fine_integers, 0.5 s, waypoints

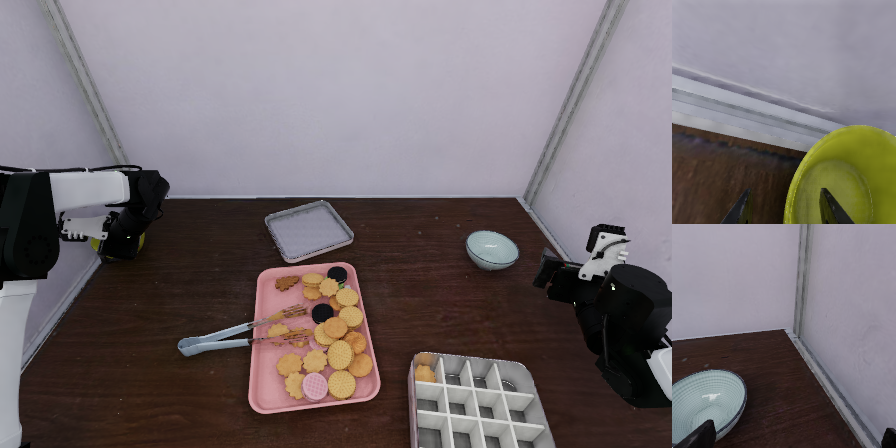R 348 -434 142, 94 -32 -11, -32 -95 2, 94. L 474 521 42, 8 70 -71, 94 19 29, 41. Camera -80 3 575, 78 0 -63, 0 -100 0
34810,-43361,14184,21541,-3303,19317,9400,47356,52110,4218,-15245,-21020,-9333,4067

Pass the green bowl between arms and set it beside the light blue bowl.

34812,-43362,14192,21539,-3305,19321,9400,47408,52024,4263,-15414,-20953,-9339,0
